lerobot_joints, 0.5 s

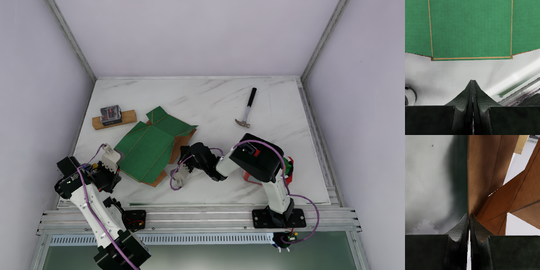R joints 55 117 44 44 -2 -92, 301 76 28, 47 74 -48, 24 42 87, 3. L joints 41 35 31 -70 43 67, 138 305 109, 61 -38 -70, -53 -85 -1, 0. Camera -184 -6 960, 51 -1 -86, -1 -100 0
{"right_j1.pos": 54.8, "right_j2.pos": 117.4, "right_j3.pos": 44.2, "right_j4.pos": 44.4, "right_j5.pos": -2.2, "right_j6.pos": -92.4, "right_grip.pos": 3, "left_j1.pos": 41.3, "left_j2.pos": 35.2, "left_j3.pos": 31.1, "left_j4.pos": -69.5, "left_j5.pos": 43.2, "left_j6.pos": 67.2, "left_grip.pos": 0}

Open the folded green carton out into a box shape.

{"right_j1.pos": 55.0, "right_j2.pos": 118.4, "right_j3.pos": 44.4, "right_j4.pos": 44.0, "right_j5.pos": -3.5, "right_j6.pos": -92.8, "right_grip.pos": 0, "left_j1.pos": 33.5, "left_j2.pos": 31.2, "left_j3.pos": 20.8, "left_j4.pos": -56.1, "left_j5.pos": 39.6, "left_j6.pos": 56.2, "left_grip.pos": 0}
